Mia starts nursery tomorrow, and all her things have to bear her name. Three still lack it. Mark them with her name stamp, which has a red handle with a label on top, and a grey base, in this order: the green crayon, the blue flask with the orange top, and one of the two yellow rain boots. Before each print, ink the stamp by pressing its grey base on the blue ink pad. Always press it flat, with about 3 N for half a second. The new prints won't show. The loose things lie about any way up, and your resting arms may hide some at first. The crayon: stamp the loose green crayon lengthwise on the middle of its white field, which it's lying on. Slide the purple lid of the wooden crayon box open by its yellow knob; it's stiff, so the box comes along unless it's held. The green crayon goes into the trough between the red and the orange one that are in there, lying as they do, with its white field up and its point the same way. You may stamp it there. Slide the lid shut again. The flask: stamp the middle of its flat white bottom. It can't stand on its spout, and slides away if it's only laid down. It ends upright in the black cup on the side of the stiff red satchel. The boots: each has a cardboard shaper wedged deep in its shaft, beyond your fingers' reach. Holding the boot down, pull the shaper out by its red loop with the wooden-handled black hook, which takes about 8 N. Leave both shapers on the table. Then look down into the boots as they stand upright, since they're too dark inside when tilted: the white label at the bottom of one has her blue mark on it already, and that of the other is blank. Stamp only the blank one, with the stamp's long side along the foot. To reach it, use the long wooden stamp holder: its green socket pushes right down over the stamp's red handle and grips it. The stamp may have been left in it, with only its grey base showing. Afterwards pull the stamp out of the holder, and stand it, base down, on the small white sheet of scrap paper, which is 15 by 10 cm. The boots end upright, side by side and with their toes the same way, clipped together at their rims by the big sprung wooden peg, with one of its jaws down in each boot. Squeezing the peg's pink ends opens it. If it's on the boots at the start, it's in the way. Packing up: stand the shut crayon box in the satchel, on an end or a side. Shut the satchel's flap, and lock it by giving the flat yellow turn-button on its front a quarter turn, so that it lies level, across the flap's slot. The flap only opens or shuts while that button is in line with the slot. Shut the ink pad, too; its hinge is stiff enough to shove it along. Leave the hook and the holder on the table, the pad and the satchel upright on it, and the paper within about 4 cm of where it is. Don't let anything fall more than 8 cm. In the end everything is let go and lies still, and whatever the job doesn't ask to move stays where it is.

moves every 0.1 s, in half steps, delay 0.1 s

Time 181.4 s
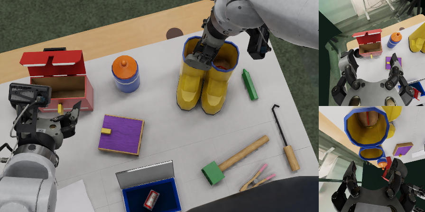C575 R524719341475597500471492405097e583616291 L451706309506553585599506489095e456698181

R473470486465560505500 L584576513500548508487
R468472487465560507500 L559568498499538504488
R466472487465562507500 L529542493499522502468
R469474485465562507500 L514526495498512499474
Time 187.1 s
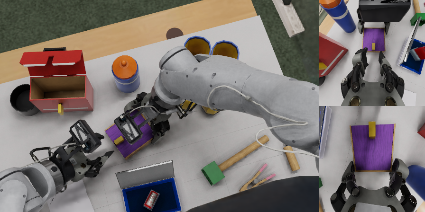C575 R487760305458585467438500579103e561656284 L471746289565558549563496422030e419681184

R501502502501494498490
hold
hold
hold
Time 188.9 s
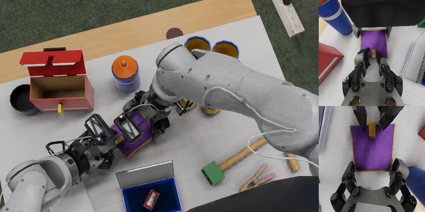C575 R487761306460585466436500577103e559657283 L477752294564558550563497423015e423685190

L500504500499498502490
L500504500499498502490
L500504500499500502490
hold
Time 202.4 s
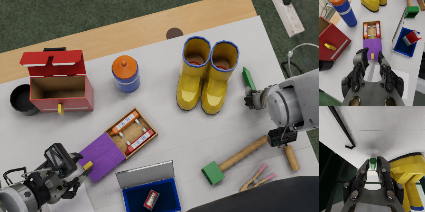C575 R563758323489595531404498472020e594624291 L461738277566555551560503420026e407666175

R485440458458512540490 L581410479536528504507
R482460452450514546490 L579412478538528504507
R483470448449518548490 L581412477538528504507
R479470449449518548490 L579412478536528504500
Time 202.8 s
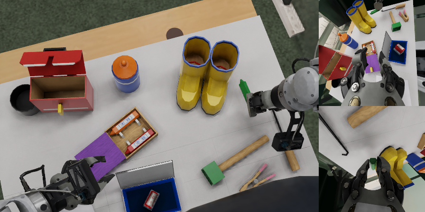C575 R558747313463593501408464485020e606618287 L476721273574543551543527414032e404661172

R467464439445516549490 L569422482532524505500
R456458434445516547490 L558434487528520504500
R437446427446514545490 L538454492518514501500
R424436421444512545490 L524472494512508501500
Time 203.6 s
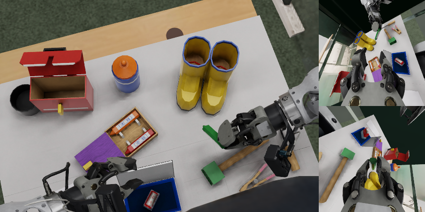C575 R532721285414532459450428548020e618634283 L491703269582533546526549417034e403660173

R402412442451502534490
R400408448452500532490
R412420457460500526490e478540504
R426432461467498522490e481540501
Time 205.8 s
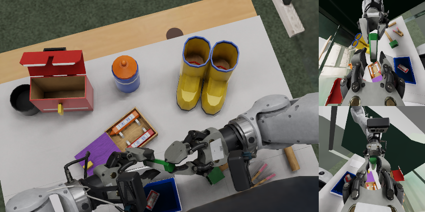C575 R504695272411481458473447581020e611646285 L500707275583533545525549417034e409670178

L502502499500500500465
L501502498500500500478
L501502498500500500480
L501502498500500500480
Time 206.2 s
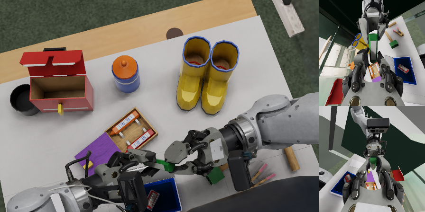C575 R504695272411481458473447581020e611646285 L500707275583533544525549417021e409671179

L500502500500500500480
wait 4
R500500500500500500518
R500500500500500500518
R500500500500500500515
hold
hold
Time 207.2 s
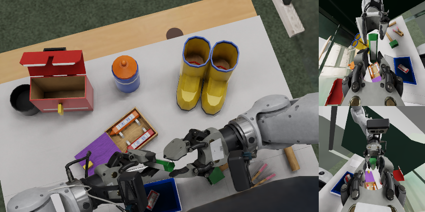C575 R504695272411481458473447581036e611646285 L500708275583533544525549417021e409671179

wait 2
R505500504
R512502508
R529506514
R542510522
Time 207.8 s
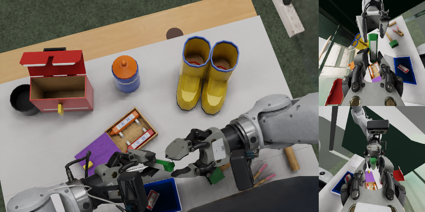C575 R506695272412480458473448581036e612646284 L500708275583533544525549417021e409671179

R539512523
R533510522
R523506515
R516504511e515508490
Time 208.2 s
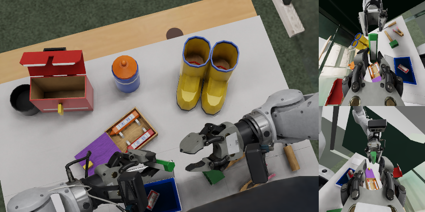C575 R513696275411480458473448581036e615646283 L500708275583533544525549417021e409671179

R507502506e513508491
R502502507
R501502504
R501502504
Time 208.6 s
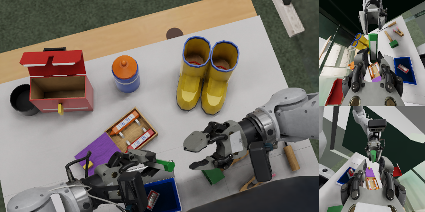C575 R514696276411480458473447581036e616647282 L500708275583533544525549417021e409671179

R499502504
hold
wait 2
L496514507490496506490
L490528514483490510490
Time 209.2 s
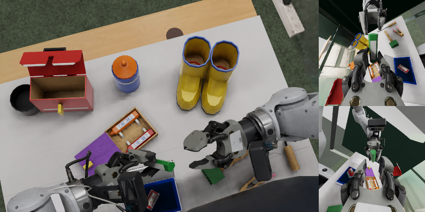C575 R514697276411481458473447581036e616647282 L500708275583534545525548416021e410671179

L480550528469480521490
L470574540458472530490
L471576546456470531490
L471578544454468531490
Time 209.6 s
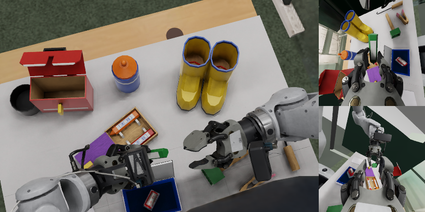C575 R514697276411481458473447581036e616647282 L494723282564563545534529411021e415677186

L473578544454468531490
L473580544454470531490
L473580546454470531490
L471580546454468531490
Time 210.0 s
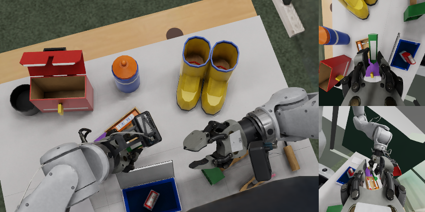C575 R514697276411481458473447581036e616647282 L487740290537588531551509414021e426684202

L477568539460474526490
L480560534467478522490
L485540525477484514490
L490526514485490510490
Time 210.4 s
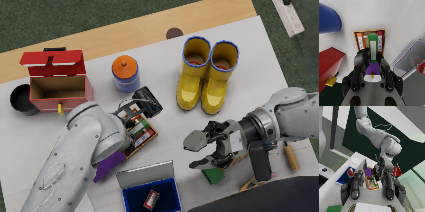C575 R514697276411481458473447581036e616647282 L483750296520597514563499422021e436685217

L494512507493496504490e501486525
L499506502e492488512
L494502500
L494504498
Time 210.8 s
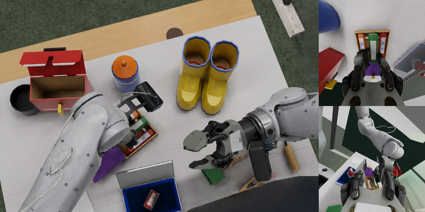C575 R514697276411481458473447581036e616647282 L483752298517598510565497424021e438683222

L496504499
L496502499
L496502499
L496502499
L496502499
L496502499
L496502499
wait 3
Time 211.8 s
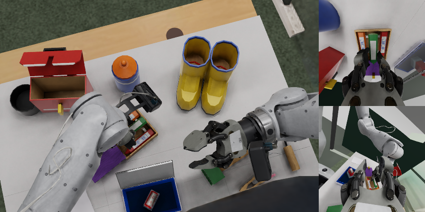C575 R514697276411481458473447581036e616647282 L482752298516598510565497424021e438683222

hold
L498506499
L496512499
L495512496502500501490
L499514498
L504514501e491488510
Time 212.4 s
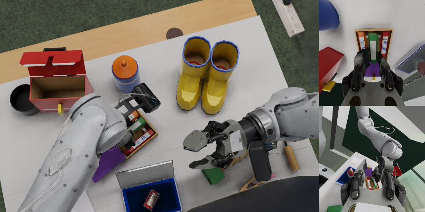C575 R514697276411481458473447581036e616647282 L482754298517598511565497424021e437683222

L504510501e488486513
L499506504
L503508505
L505512504
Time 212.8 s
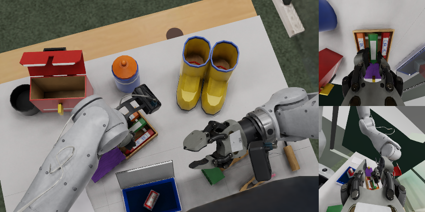C575 R514697276411481458473447581036e616647282 L482757298516598511565497424021e436682223

L505512504
L502510501e495492509
L502506501e493490509
L498506501
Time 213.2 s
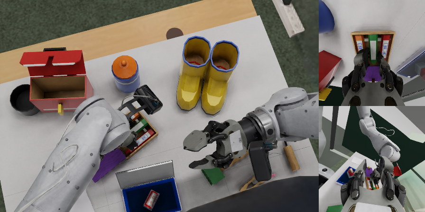C575 R514697276411481458473447581036e616647282 L483759298517598511565497424021e437681224

L498506501
L498508499
L500500500
hold
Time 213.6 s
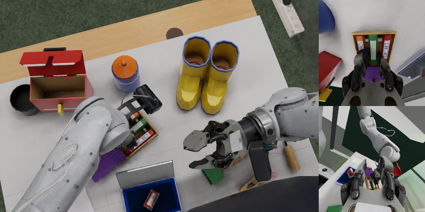C575 R514697276411481458473447581036e616647282 L483759298517598511565497424021e436681224

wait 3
L500498500
L500498500500500500514
L502498501501500498507
L502498501501500498505
hold
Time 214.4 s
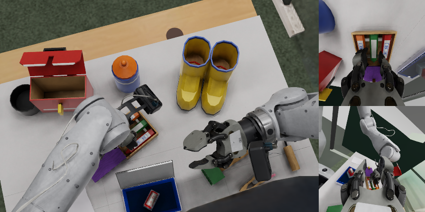C575 R514697276411481458473447581036e616647282 L483759298517598511565497424028e436681224

hold
hold
L500494500
L500490500
L500474500500500500504
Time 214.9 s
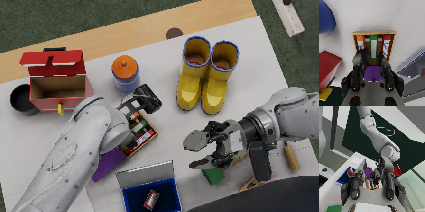C575 R514697276411481458473447581036e616647282 L483758298517598511565497424027e436680224

L500460500
L499450504502500501513e476478510
L498450506502500501511e473474513
L495464505501502502510
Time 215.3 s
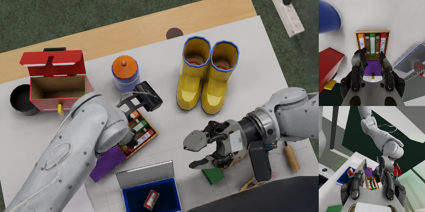C575 R514697276411481458473447581036e616647282 L483751298518598511565496424037e433679225

L497478503501500502505
L498490499
L500494500e495492505
Le495492505
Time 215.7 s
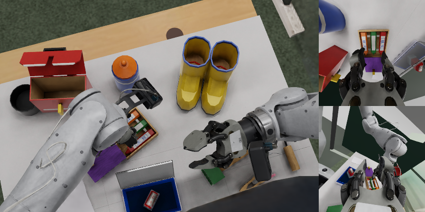C575 R514697276411481458473447581036e616647282 L483747298517598511565497424044e431676226

hold
hold
hold
R514510502493508494500
R528520504486518490500
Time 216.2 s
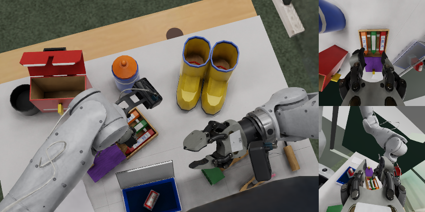C575 R515697276411481459474448581036e618647281 L483747298517598511565498424044e431676226

R558540501475536479500
R578554503464552471500
R593560501459558468500
R593560501461558468500
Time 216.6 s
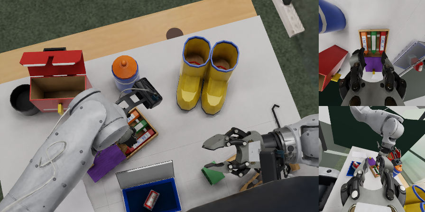C575 R526706278401492488491467594036e630645271 L483747298516598511565498424044e431676226

R591556502460558470500e583484396
R591556502460558470500e570482397
R591556502460558470506
R589558500463558469506
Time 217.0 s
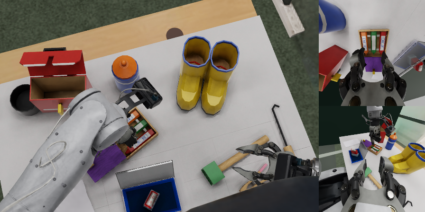C575 R544719280405517528527492596037e645641253 L483747298516598511565498424044e431676226

R590556498463556469505
R588556497460556470500
R587556499462558471500
R584554496462556471500
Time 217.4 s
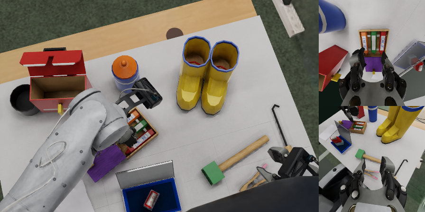C575 R565734281435552556568506573043e651637240 L483747298516598511565498424044e431676226

R582554496462554471500
R581554500464554471500
R565546499470546475500
R550538499474538480500
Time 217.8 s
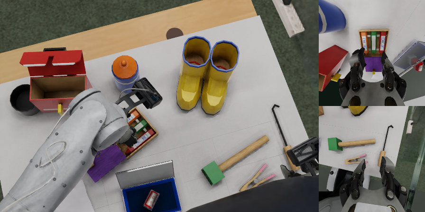C575 R582745281468575558590504544043e651637239 L483746298516598511565498424044e431676226

R529522502483524487500
R515512506492512492500
R505506504497506497500
hold
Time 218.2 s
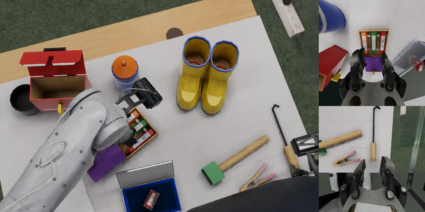C575 R588750280485584553596500528043e650638244 L483746298516598511565498424044e431676226

hold
hold
hold
R498506506
R497512510
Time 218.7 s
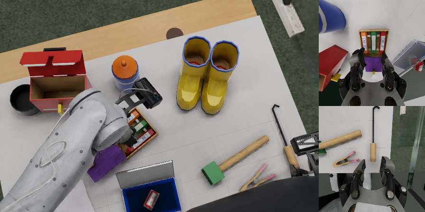C575 R589750281485584553596500527043e649639246 L483746298516598511565498424044e431676226

R496528515
R492540521
R492538521
R491532518
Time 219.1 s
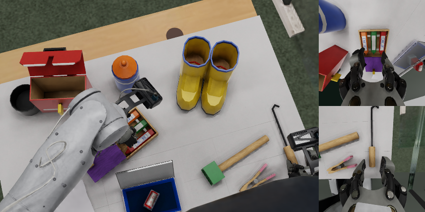C575 R588756285485584553596500527043e646642252 L483746298516598511565498424044e431676226

R495522511
R496514507
R498508501501500502460
R498502499501500502460
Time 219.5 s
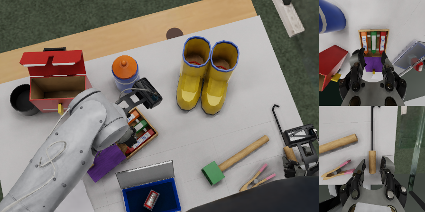C575 R587759287485583553596500528037e643644256 L483746298516598511565498424044e431676226

R499502496500500500470
R499502498498500499480
R499500498498500499480
R501500498500500500480
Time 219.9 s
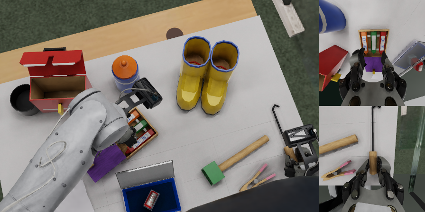C575 R587760287485583553596500528021e643644256 L483746298516598511565498424044e431676226

hold
hold
hold
hold
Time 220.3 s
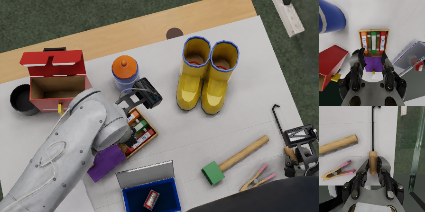C575 R587760287485583554596500528021e643644256 L483746298516598511565498424044e431676226

R499486498 L516498511504500493500
R501470498 L533494522510498488500
R492436523500508506490 L565486541520494479486
R487410546501516511490 L590480556529490471486
R476402587507530521490 L602476559530490467480
